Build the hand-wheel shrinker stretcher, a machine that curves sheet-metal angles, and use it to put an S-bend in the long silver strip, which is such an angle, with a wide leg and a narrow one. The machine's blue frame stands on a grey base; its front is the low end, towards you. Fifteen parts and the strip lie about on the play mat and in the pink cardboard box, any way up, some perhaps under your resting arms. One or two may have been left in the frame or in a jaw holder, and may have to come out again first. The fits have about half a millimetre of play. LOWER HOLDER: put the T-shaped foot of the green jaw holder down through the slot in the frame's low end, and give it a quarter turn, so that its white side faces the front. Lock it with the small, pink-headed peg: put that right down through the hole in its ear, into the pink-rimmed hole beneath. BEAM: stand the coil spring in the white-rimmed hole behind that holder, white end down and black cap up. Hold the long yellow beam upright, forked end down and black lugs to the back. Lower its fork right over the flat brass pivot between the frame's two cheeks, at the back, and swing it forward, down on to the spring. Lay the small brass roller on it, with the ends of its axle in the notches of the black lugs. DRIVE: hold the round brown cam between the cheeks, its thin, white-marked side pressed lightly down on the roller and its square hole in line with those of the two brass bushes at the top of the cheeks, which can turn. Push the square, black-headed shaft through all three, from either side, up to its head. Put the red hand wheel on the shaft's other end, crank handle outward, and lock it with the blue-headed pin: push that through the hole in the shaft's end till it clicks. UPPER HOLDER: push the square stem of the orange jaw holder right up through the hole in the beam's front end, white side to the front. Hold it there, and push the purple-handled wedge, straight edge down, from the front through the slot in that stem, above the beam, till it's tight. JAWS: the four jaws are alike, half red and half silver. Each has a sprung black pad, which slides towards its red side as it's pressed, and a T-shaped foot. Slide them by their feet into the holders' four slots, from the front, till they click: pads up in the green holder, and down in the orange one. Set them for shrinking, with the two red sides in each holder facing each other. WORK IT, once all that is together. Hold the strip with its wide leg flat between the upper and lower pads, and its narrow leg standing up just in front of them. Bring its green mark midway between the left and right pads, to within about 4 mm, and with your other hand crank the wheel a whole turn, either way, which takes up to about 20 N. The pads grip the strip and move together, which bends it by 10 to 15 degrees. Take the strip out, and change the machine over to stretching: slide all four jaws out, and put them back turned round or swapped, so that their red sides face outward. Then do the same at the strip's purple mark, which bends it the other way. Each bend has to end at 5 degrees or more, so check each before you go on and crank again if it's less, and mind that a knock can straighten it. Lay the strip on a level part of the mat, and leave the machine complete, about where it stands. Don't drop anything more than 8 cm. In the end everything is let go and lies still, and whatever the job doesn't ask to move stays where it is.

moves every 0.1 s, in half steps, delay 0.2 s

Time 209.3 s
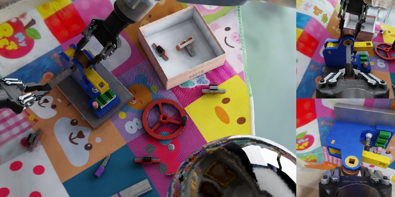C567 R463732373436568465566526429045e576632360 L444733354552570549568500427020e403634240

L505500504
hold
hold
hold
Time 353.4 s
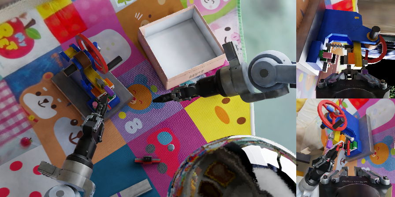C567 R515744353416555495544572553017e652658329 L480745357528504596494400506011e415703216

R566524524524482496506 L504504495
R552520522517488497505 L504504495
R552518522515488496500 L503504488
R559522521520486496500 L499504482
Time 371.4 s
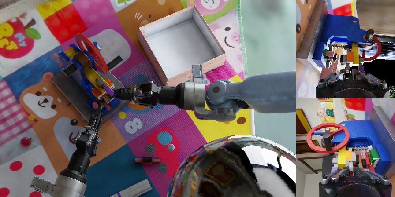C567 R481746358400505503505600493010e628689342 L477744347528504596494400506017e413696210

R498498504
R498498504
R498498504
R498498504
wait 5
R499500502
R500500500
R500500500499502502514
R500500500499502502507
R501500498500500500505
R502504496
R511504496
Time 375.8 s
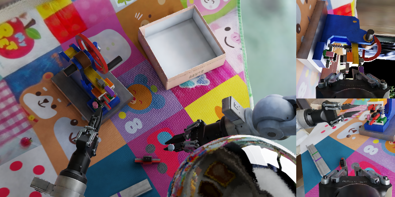C567 R520764327421560491510527596017e653666326 L477744347528504596494400506017e413696210

R516520479520490490500
R515518476516492490500
R512516479511494492500
R508516482510494493500
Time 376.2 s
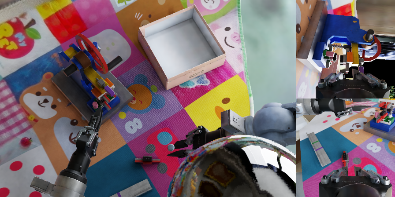C567 R522767324425566496505512599017e653666325 L477744347528504596494400506017e413696210

R506518483510494493500
R507518481510494493500
R507516481510494493500
R508514484506498496500
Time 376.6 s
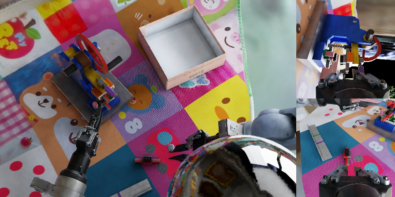C567 R522769322428569498501503600017e653667326 L477744347528504596494400506017e413696210

R504508486
R505508489
R503506493
R505508494
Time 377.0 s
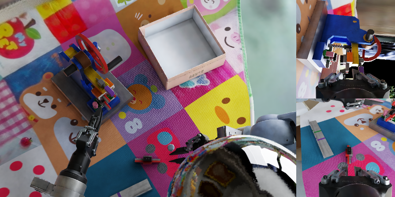C567 R523770321429570500500500600017e653667326 L477744347528504596494400506017e413696210

R505508494
R505508494
R505508494
R505508494
R504506495
R504504497
hold
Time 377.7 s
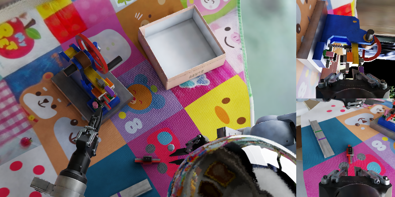C567 R523770320429570500500500600017e652667326 L477744347528504596494400506017e413696210

hold
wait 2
R486504502501498498500
R470508504
R473502505
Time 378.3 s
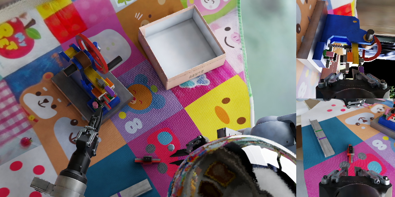C567 R523771320430571499499500600017e652668327 L477744347528504596494400506017e413696210

R482508505503500499500
R482512505
R478510501
R488506503
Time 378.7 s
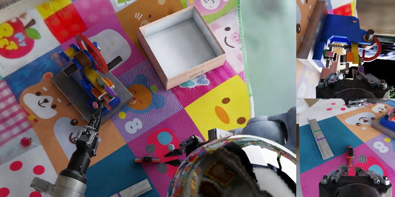C567 R518773320430571500498499600017e648672330 L477744347528504596494400506017e413696210

R492508503
R492510503
R490510502
R490506502
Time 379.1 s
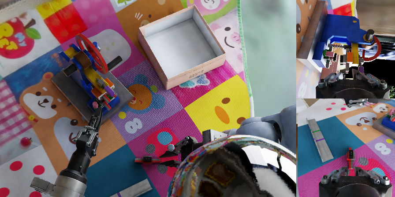C567 R516775320430571500498499600017e646675332 L477744347528504596494400506017e413696210

R490506502
R490508502
R495506502
R496504503
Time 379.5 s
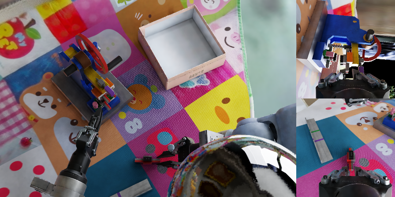C567 R514776320430571500498499600017e645676333 L477744347528504596494400506017e413696210

hold
hold
R499502502501500498483
R499502502501500498483
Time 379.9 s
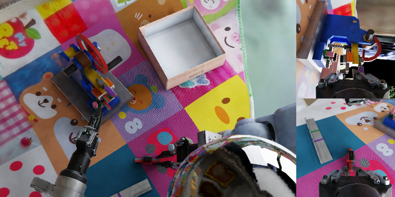C567 R513776320430571500498499600017e644677334 L477744347528504596494400506017e413696210

R501500503500500500491
R502500501500500500491
R502500501500500500491
hold
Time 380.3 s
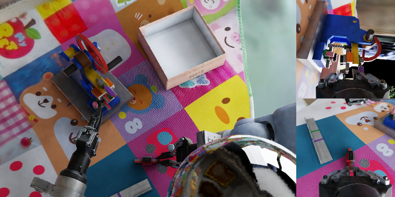C567 R513776321430572500498499600010e644677334 L477744347528504596494400506017e413695209

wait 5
R500496500 L485500475
R500494500 L471500449
R498490499 L465506437
R496480498 L470506437
R495472497 L468504436
R494468499 L468504436
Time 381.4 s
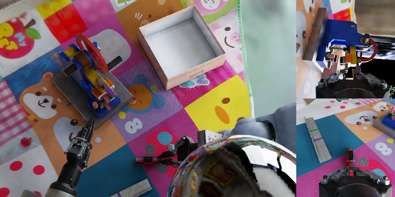C567 R514776321431572500498499600010e644676334 L471744338528503596494400505017e411689205

R485460508499514502491 L482506463
R478454519499530502491 L495506487
R468458522500536504491
R462466524498536504491
